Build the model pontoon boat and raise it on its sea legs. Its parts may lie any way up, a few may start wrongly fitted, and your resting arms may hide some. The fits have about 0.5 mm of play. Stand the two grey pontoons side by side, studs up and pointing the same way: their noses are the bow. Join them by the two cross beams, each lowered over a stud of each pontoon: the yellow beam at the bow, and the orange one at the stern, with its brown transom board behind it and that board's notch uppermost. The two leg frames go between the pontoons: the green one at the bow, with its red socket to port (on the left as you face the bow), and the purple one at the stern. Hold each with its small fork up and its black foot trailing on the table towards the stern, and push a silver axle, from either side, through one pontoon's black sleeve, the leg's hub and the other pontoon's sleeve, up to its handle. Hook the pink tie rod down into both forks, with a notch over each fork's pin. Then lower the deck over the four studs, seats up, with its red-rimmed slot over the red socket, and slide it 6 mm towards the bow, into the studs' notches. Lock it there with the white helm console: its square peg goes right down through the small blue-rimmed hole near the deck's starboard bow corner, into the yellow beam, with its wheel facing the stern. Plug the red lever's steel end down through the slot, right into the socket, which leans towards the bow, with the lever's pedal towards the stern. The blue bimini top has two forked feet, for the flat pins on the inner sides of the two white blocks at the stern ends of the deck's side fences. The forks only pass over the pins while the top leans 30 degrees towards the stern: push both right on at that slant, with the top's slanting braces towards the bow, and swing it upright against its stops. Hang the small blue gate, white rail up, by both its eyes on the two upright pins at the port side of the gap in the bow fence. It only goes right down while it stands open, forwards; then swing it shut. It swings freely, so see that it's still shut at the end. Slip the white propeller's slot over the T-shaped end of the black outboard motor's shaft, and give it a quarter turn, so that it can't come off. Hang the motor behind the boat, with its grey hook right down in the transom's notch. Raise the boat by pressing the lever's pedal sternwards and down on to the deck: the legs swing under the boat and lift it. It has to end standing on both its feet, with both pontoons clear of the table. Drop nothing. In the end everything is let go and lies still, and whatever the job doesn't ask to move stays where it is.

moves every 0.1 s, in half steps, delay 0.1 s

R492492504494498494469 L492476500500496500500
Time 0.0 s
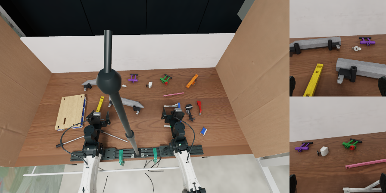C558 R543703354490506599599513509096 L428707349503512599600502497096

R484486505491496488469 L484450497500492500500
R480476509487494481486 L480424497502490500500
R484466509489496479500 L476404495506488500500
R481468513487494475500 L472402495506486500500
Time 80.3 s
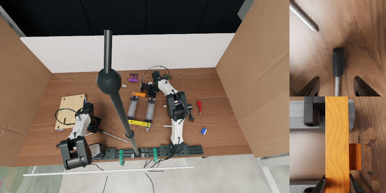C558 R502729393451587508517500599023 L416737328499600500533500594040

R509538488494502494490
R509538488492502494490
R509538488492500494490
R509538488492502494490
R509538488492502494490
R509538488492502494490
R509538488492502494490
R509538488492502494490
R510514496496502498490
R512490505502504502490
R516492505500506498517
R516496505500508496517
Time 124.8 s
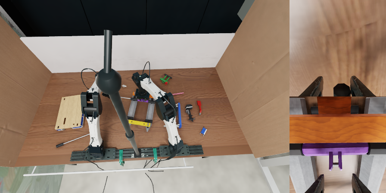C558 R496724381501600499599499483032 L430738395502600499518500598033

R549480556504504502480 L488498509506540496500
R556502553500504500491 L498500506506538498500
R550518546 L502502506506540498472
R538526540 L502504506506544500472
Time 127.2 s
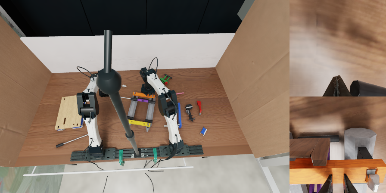C558 R506726392500600500598500481013 L429739396515599503596484523001

R513556483484500493500 L498506510508556496500
R513556481484500493500 L497508514508556496500
R513554483484500493500 L497510514506556494500
R513556481484500493500 L497512516504540496500
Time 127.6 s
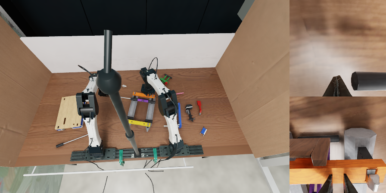C558 R506726392500600500598500481013 L429737395518598502598482495001

R513556483484500493500 L497520514502524496500
R513554481484500493500 L498526510498512498500
R513556481484500493500 L496526508496506498500
R513556481484500493500 L496526508
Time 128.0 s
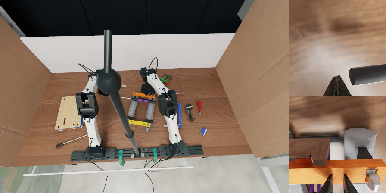C558 R506726392500600500598500481013 L430736396519598503597481482001

R513556481484500493500 L496526510
R513556481484500493500 L496526510
R513556481484500493500 L496526510
R513556481484500493500 L496524510
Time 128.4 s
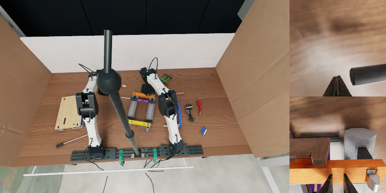C558 R506726392500600500598500481013 L429736396520598503596481481001

R513556481484500493500 L498524510
R513554481484500493500 L498524510
R513556481484500493500 L498524510
R513556481484500493500 L498524510
R513554481484500493500 L498524510
R513556481484500493500 L496520508
R513556481484500493500 L496510506
R513554481484500493500 L498500504
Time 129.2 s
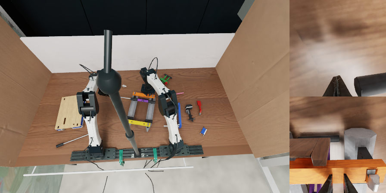C558 R506726392500600500598500481013 L429739397520598501596480481001

R513556481484500491500
R513556481484500491500
R513556481484500493500
R513556481484500493500 L506496500
R513556481484500493500 L510494498
R513556481484500491500 L514492497502500500500
R513556481484500493500 L518490497
R513556481484500493500 L520488493
R513556481484500491500 L524484491
R513556481484500491500 L529482489502498500500
R513556481484500493500 L529480489
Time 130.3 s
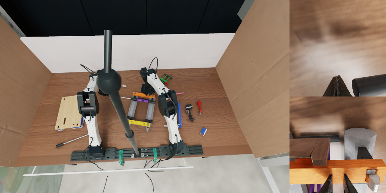C558 R506726392500600500598500481013 L430739397520598501596480481001

R513554481484500493500 L523478489
R513556481484500493500 L522474491506498502500
R513556481484500491500 L522472491506498502500
R513556481484500491500 L527472489506498504500
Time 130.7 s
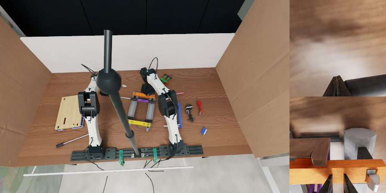C558 R506726392500600500598500482013 L433740396520598500596480482001

R513556481484502493500 L524474491506498504500
R513556481484500493500 L522476491506498504500
R513556481484500491500 L522478491506498504500
R513556481484500491500 L522478491504498504500
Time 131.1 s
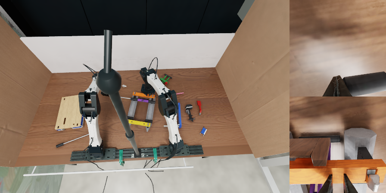C558 R506726392500600500598500482013 L435739395520598500596480482001

R513556481484502493500 L524478491504498504500
R513556481484500493500 L524478491506498504500
R513554481484500491500 L528478491
R513554481484500491500 L533478490
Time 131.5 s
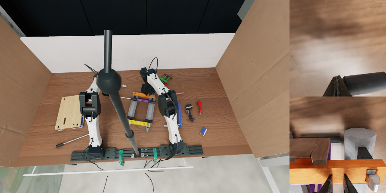C558 R506726392500600500598500482013 L437738395519598500597482483001

R513556483484502493500 L531478489
R513556483484502493500 L527478489
R513554481484500491500 L524478491
R513556481484500493500 L524478491
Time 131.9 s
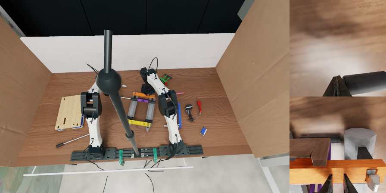C558 R506726392500600500598500482013 L441738394518598500597482482001

R513556481484502493500 L526480491
R513554481484502493500 L527480489
R513554481484500493500 L527478489
R513556481484500491500 L525478489
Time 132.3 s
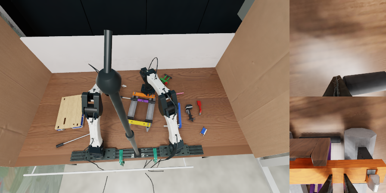C558 R506726392500600500598500482013 L444738394518598500597482482001

R513554481484500493500 L524478491
R513556481484502493500 L524478491
R513556481484500491500 L524478491
R513554481484502491500 L527478489
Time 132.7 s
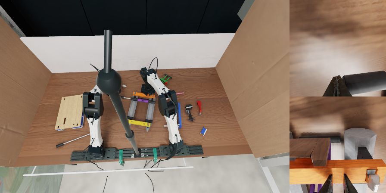C558 R506726392500600500598500482013 L446738394518598500597482482001

R513554481484502493500 L524478491
R513554481484500493500 L524478491
R513556481484500491500 L522478491
R513556481484500491500 L524478491
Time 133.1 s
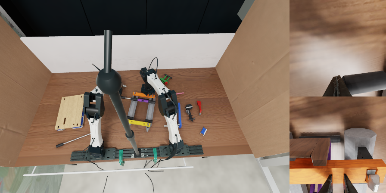C558 R506726392500600500598500482013 L449738393518598500597482482001

R513556481484502493500 L525478489
R513556481484502493500 L522478491
R513556481484500491500 L522478491
R513554481484500491500 L522478491
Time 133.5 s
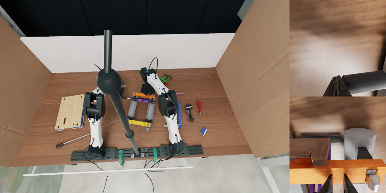C558 R506726392500600500598500482013 L452738393518598500597482482001

R513556481484502493500 L524478491506498500500
R513556481484502493500 L524478491506498500500
R513556481484502491500 L522478491506498500500
R513556481484500491500 L522482491
